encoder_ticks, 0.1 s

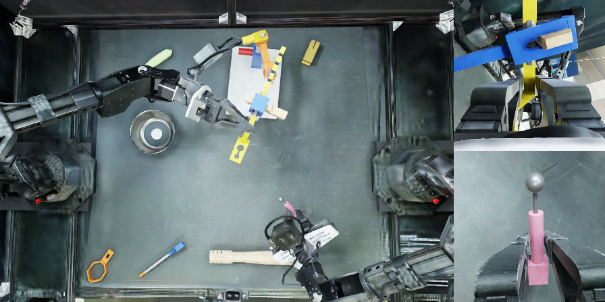R joints 38 15 23 -40 78 105, -84 -148 80, 69 14 -71, 52 -77 36, 11. L joints 32 9 24 -111 60 59, 96 -32 261, -40 -92 -1, -32 12 94, 11. Camera 1 -7 855, 8 2 -100, 0 -100 -2
2482,2219,2312,1598,2940,3238,11,2412,2153,2324,781,2734,2721,11

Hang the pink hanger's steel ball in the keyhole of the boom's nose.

2448,2255,2273,1523,2985,3295,0,2412,2153,2324,781,2734,2721,0
